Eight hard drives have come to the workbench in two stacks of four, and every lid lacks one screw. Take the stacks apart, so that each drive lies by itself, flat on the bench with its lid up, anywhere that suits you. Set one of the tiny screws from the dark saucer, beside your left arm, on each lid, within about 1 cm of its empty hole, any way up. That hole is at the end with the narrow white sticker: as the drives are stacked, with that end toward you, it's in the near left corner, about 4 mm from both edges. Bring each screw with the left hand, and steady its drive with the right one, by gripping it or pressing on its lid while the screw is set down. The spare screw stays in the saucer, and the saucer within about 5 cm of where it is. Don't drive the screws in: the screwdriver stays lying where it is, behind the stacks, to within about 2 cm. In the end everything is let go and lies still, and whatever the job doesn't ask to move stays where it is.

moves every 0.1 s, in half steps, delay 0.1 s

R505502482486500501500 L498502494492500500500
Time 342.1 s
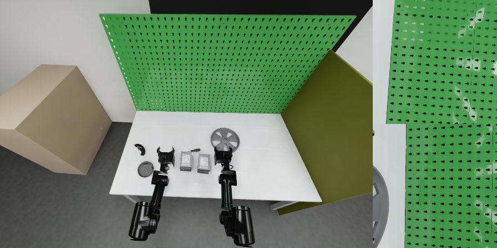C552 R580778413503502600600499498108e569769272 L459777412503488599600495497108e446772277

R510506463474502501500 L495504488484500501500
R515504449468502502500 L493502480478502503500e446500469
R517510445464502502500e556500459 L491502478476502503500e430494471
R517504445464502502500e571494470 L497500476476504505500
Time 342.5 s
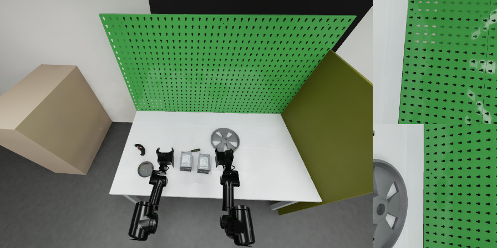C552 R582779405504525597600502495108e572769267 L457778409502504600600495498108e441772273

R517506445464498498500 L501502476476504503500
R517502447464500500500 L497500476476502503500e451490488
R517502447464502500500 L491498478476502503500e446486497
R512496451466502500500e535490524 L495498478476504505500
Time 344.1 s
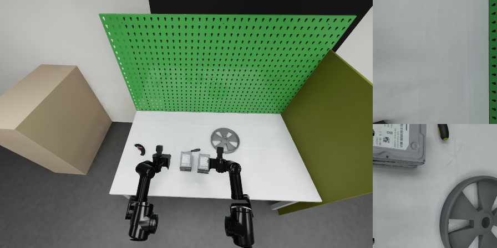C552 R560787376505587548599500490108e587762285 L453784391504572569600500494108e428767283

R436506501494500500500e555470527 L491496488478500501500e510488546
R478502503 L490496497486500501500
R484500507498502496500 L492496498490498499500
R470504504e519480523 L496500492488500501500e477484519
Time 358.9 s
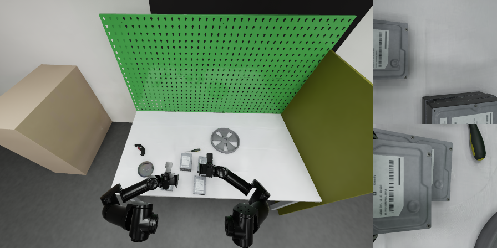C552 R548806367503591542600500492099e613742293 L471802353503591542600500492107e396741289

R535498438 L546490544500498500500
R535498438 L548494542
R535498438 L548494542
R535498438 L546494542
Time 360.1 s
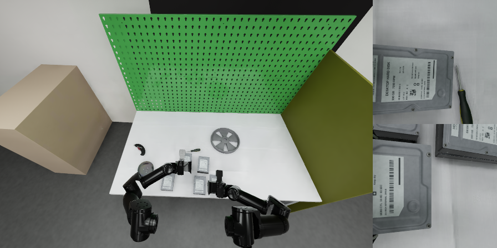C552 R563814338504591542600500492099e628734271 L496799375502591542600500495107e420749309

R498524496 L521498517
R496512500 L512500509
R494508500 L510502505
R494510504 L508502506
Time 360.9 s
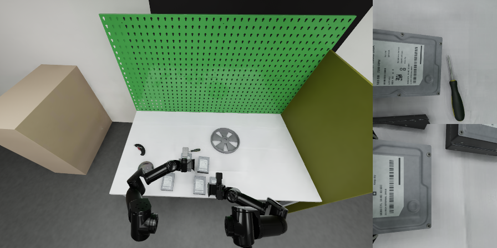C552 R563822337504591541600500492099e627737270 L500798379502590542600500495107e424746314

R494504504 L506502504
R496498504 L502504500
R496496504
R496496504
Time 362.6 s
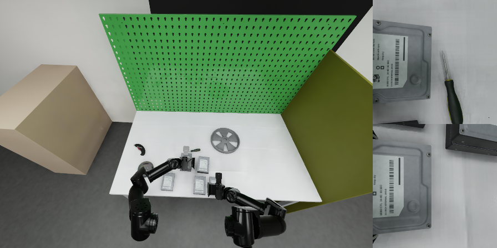C552 R563823338503590542600501492099e626738270 L502808386504591542600499492107e429746317

R500506496498500500508 L498522508500500502462
R500506494 L498508502500500500462
R502500494 L500500502500500500470
R502494494 L500498502500500500471
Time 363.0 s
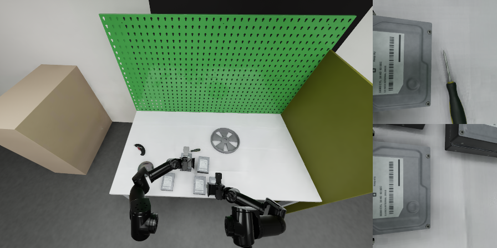C552 R562823338503591542600501492108e626738270 L501811387504591541600500492099e431746317

R504476496 L500496502502500500471
R506464496 L500492502502500500471
R504454502 L498476492
R502450504 L497458482
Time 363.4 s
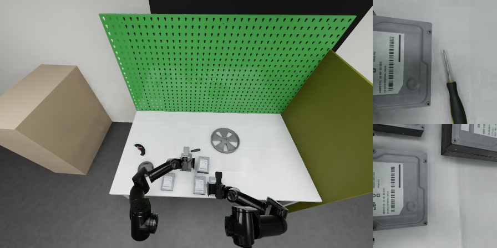C552 R562816337503591542600501492108e627736271 L501810386503591541600500492099e429746316

R493456518 L496464464
R486466533 L495480448
R476480543 L493496434
R470490550 L493498434
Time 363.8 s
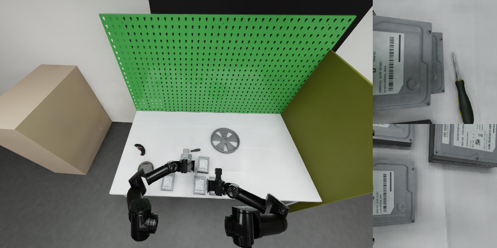C552 R559809343503591542600500492108e626736275 L500806376503591542600500492099e424748312

R468494550 L493496434
R468494550 L493496432
R469494552 L493498432
R467494552 L493498432
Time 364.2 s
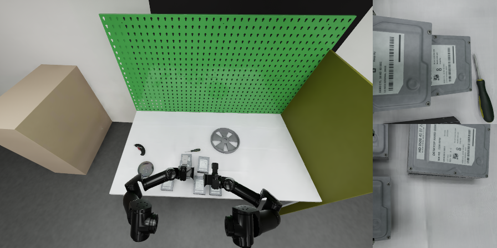C552 R554807353503591542600500492108e620740282 L499806362503591542600500492099e418750306

R467492552 L493502432
R466492550 L493504432
R468492550 L493520438
R468494546 L495532448e487506479
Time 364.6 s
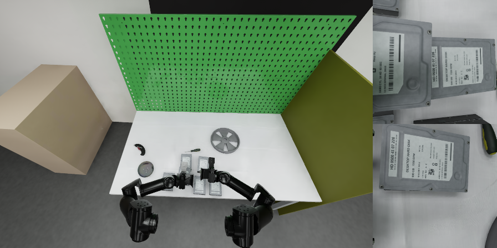C552 R548806363503591542600500492108e614743290 L498808350504590542600500492099e414752300

R477498529 L496524468e492500490
R481500521 L497524486
R485502519 L498528498
R485500521 L498532496
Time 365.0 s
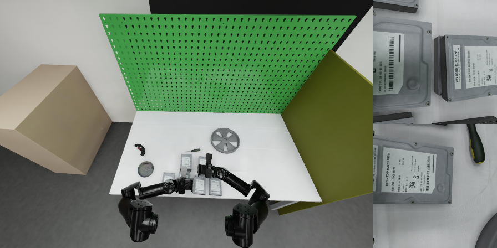C552 R544805370503590542600501491108e609744295 L497814345504591542600500492099e413753297

R487502517 L500524496
R490504508 L502512500
R492504504 L500510502
R494504504 L502510502
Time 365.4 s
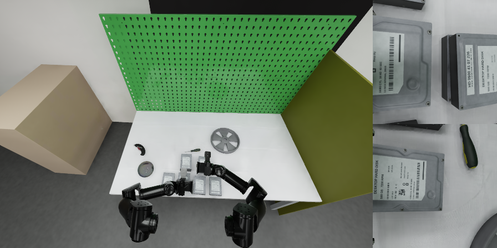C552 R542804373503590543600501491108e607744298 L497818344504591542600500491099e414754296

R494506504 L502510502
R494506504 L502510502
R494506504 L502510504
R494504504 L500510504
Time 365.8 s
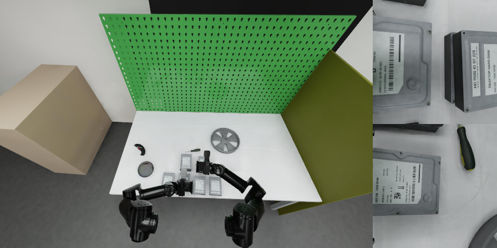C552 R541804375503590543600501491108e605744299 L497821344503591542600500492099e414755295

R496504500 L502504504
R500506496 L502498504
R502508494 L502496504
R502508494 L502496504
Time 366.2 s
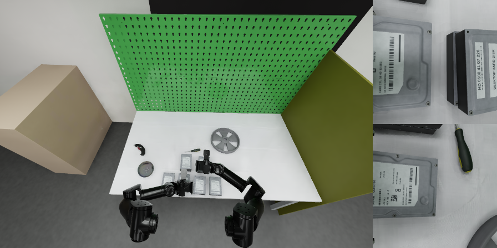C552 R540804375503590543600501492108e605744300 L497822344503591541600500492099e415755295

R502506496 L502494504
R502504498 L502496502
L502496502
hold
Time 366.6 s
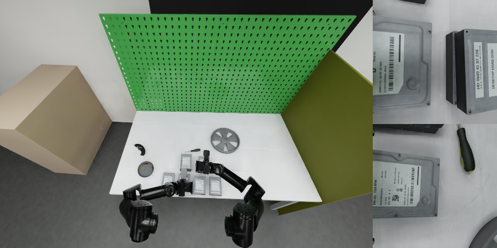C552 R541804375503591542600501492108e604744301 L497822344504591542600500492099e415755295

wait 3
R499514520500506500500 L500502502
R498530540500510500500 L500506502
R494538538502508500500 L498510500
R493540524 L498510500
R495542514 L500510496498500500514
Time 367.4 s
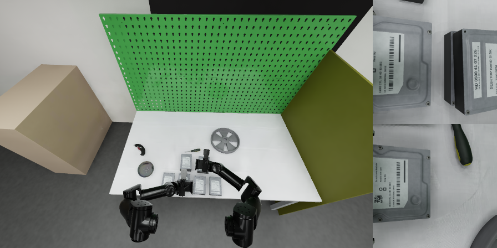C552 R541812381505591542599501487108e600745302 L497823345504590542600500492099e415755295

R497540510 L500508496498500500509
R496524506500500500462 L500506496498500500508
R496508502500500500462 L498506496
R498500502500500498470 L498500496
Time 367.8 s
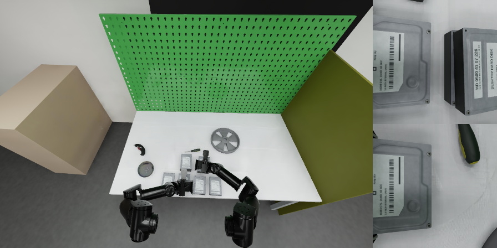C552 R541818382505591542599501487099e598747303 L497823345504591542600500492107e415755295

R502496502502500500472 L498494496
R502492502502500500472 L498474498
R502490502500500500472 L496460498
R508472504 L498448506
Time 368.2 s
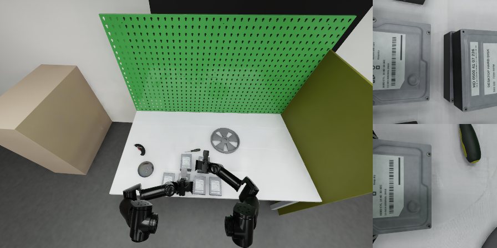C552 R541818381505591541599500487099e599746302 L497818344504591542600500492107e415754296

R516456503 L499446510
R540462508 L500454530
R560478505 L500466544
R572490502 L501478558
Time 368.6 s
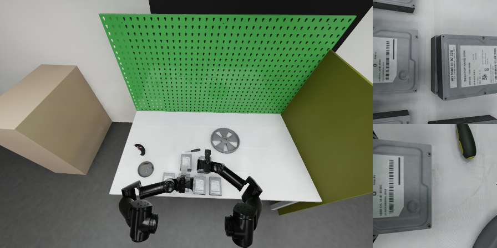C552 R548813380505591541599500488099e604744301 L498809349504591541600499492107e414752300

R572492500 L503488562
R570492498 L503492564
R570492498504500498490 L503492562
R570496498 L505490562
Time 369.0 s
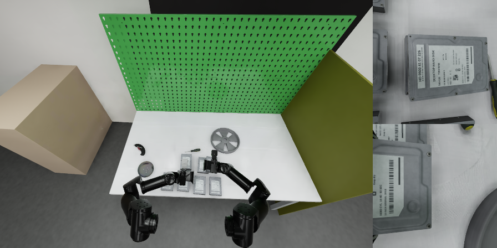C552 R561813379505591541599500488099e612740296 L499807361504591541600500492107e417750306

R566498501 L505492558
R546496504 L502494538
R530506504e505502488 L500496530e507482524
R522516505e499508490 L502500530e507482524
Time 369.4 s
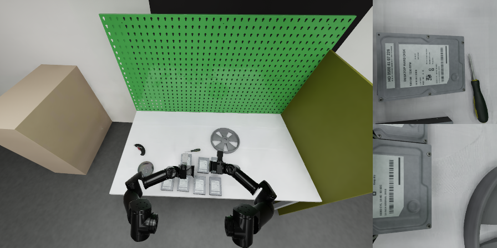C552 R570814378505591542599500488099e617738293 L500805370504591541600499492107e421747310

R520520501 L500498532
R514516501 L501500524
R510506505 L501502512
R506504506 L500502508
